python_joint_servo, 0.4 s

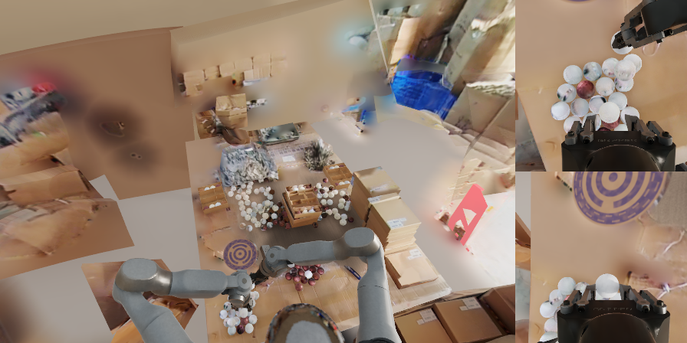R joints -161 -74 90 90 157 -19 32, 406 93 62, 0 40 -92, 20 -90 -40, 36. L joints 153 47 -83 -122 -157 13 -59, 290 135 86, 1 0 -100, -15 -99 0, 45. Camera -51 68 1310, 70 -4 -71, -8 -100 -2
right.servo_j([-2.813, -1.288, 1.567, 1.579, 2.734, -0.338, 0.553])
right.gripper.move(0.036)
left.servo_j([2.674, 0.812, -1.441, -2.129, -2.734, 0.219, -1.026])
left.gripper.move(0.045)

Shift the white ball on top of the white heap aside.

right.servo_j([-2.835, -1.299, 1.559, 1.554, 2.717, -0.337, 0.538])
right.gripper.move(0.025)
left.servo_j([2.695, 0.818, -1.432, -2.119, -2.710, 0.213, -1.013])
left.gripper.move(0.046)
